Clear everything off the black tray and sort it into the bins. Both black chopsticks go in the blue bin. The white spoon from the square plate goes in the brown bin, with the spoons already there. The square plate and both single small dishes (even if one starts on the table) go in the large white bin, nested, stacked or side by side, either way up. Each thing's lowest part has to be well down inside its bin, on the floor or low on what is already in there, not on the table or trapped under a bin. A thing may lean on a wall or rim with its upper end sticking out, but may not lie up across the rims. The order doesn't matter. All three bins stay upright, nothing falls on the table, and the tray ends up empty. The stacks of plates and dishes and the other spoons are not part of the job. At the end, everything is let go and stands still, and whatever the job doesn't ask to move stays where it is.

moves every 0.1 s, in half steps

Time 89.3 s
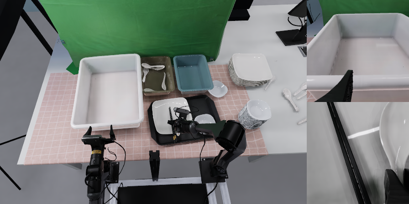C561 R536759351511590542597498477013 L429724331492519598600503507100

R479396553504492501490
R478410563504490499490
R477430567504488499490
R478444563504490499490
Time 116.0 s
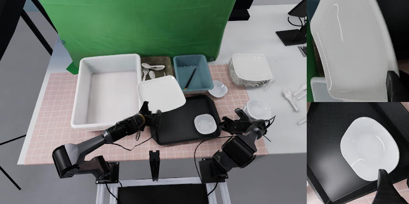C561 R591745340460585534570553452029 L493714346531573561483567428003

hold
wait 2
R498526498 L481494515500488498499
R497554495 L459490531500478498499
R496574501 L441488543501468496499
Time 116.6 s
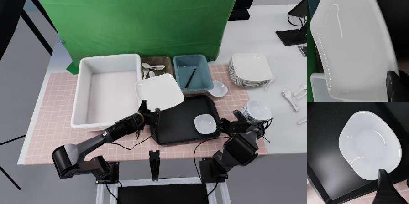C561 R589750339457584533569554452029 L490713349529572563489568427003

R496580511501504494500 L429488549500462498499
R494568519502504492500 L423492550498460500499
R490554520501502494500 L421496550496460499499
R492540519501500494500 L421502550494460501499
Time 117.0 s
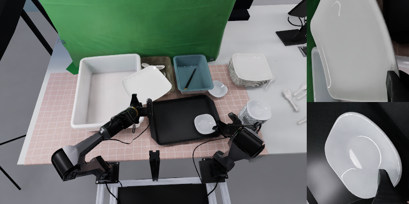C561 R587761341458584534568554451029 L479711358517572568507568427003

R493532515 L423508548494460501499
R498520510501500494493 L425516549491460502499
R501512504501500496493 L425520549489458502499
R504506503501500496474 L423524548485458501499
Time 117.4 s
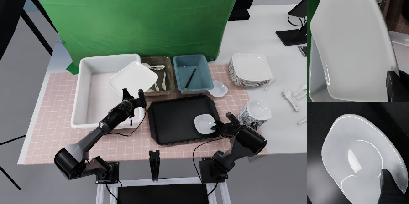C561 R586763343458584534569554451015 L467711366503573568525566429003

R504504501501500496477 L424526546485460501499
R504504501501500496492 L426532545483460503499
R504504499499500496494 L431538541482460500499
R504504499499500496494 L433544540480462500499
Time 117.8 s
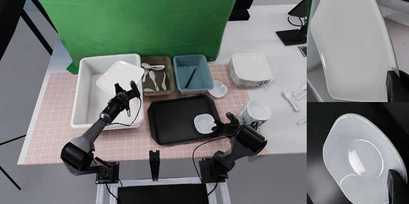C561 R586763343458584535568554451006 L455715375489577563540562432003

R504504499499500496494 L433550538480462498499
R504486499 L439560533480466498499
R504470499 L444568528482468499499
R496444501500498498495 L456572518484474499499
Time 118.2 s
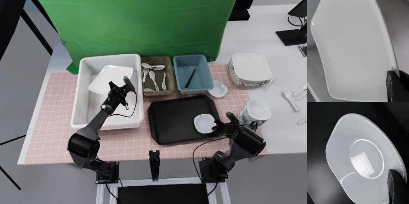C561 R586761343459584535568554451005 L446723381479582554553556436003

R489424506503494496495 L469572514486480499499
R487426506502494498500 L480562510490486500499
R466428510504488501500 L485564505491492502499
R446428514506484501500 L486568499493494503499
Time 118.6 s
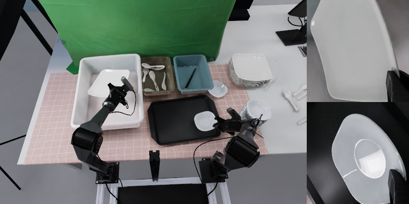C561 R584751344461585535572552454004 L443731384477583550559553439003

R437428518508482502497 L487572495493496505499
R433432520510482502497 L489582494493496505499
R431434521510480502497 L489592492493498505499
R429436521510480502497 L492598490493498505499
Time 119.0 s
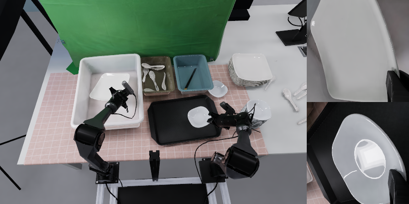C561 R573741348458584534577553465004 L443743384476583550560553440003

R451454513506486501497 L492572488493498505499
R449456512506486503497 L490562488493498505514
R440454517508484502497 L488562488493498505506
R429448521510480502497 L489574486493498505500
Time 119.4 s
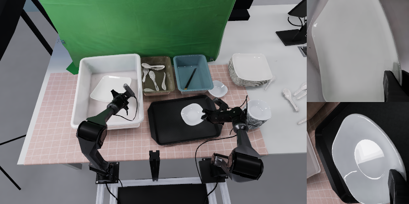C561 R563736350454583532579555474004 L443749386477582552559554441008

R426450524510480502497 L486586479489496506504
R426450526510482502497 L482586476487494506507
R428456527510482502497 L483582474487494506500
R426460526507484503497 L481564474486494508500
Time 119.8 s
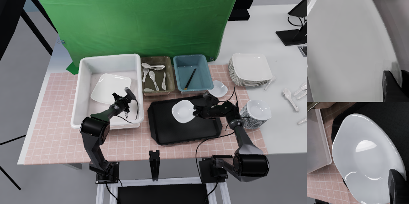C561 R551730353449581529582556486004 L444758386478582552559554440013

R426462526507484503497 L479546473488494508500
R424462526507484503497 L479534473488494508512
R422462525507484503497 L479532473488494508512
R422462523506486503497 L479532471486494508506
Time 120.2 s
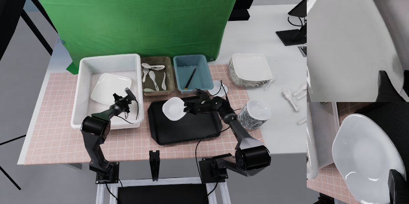C561 R538726356445580526582557496004 L444759386478582553559554440024

R422460523506486503497 L479532471486494508500
R420462521506488503497 L484508466488494508500
R420462521506488503497 L492482466491494506500
R427464518505490505497 L487450463496494501500
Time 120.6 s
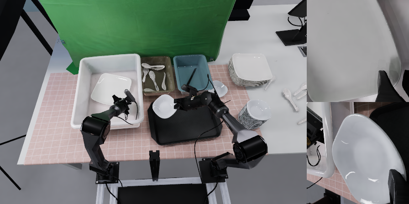C561 R524722359443579522581558503004 L442759383475583549559553439025

R436466516505492505497 L483428462501492496500
R444470516505492505497 L479428461503492494500
R446472514504494503497 L465434459503490493500
R448472514504494503497 L454438456503488493500
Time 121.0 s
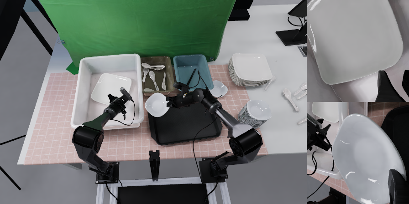C561 R515719361441578519580559508004 L439747378477582552563553444025

R447470512504494503497 L448438455506486491500
R462474509504496503497 L462456466503488493500
R464476507503496505497 L462460464503488493500
R462478507 L457456461506488491500
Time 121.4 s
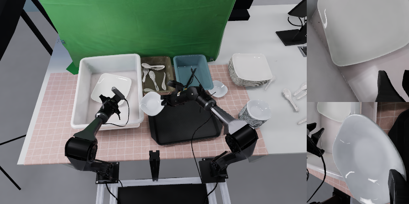C561 R508718362440578517580560510004 L431738373476581553569553451025

R460478508504496503497 L455452459508488491500
R466478508 L454452454508486491500
R474478509 L456456455508486491500
R482480507 L463466460505488493500
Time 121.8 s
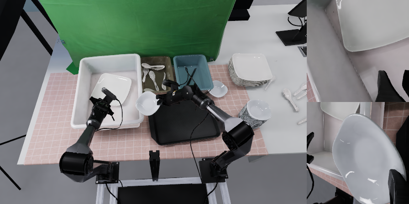C561 R503717362439578516580559512004 L424730367475579557575553459025

R491480506 L470472464505492493500
R495482507 L476476467503492493500
R497482507 L479480471503494494500
R497482506 L485484475503494494500
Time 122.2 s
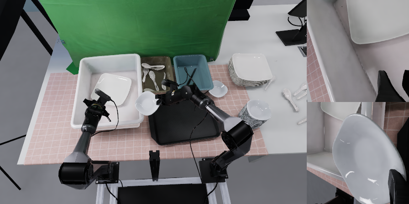C561 R502717362439578516580559511004 L419725363475577559578552465025

R497482506 L488490479503496496500
R497484504 L491492482
R498490502 L493492484501496496500
R500494500 L493492484
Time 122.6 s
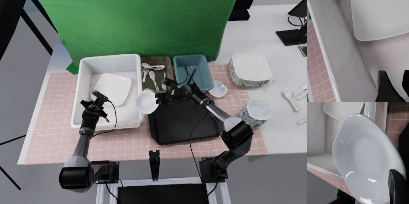C561 R502716363439577517579560512004 L417723361475576559579552468025

R500496500 L493492482501496496500
L495492485
L498494487
L500498490
